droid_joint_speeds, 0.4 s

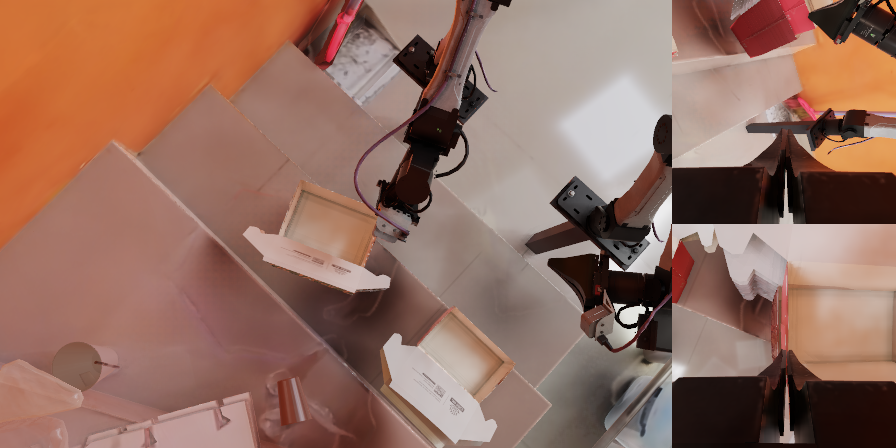R joints 24 76 48 -12 7 -5, 339 -101 260, 74 20 -65, 37 -92 14, 1. L joints 38 64 48 -77 70 39, 188 182 328, 55 -76 -35, -30 -57 76, 0. Camera 522 -57 1543, -9 -8 -99, -69 73 0

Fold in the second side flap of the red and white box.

[0.02, -0.16, 0.24, -0.42, 0.00, 0.00, 1.00, 0.00, 0.00, 0.00, 0.00, 0.00, 0.00, 1.00]
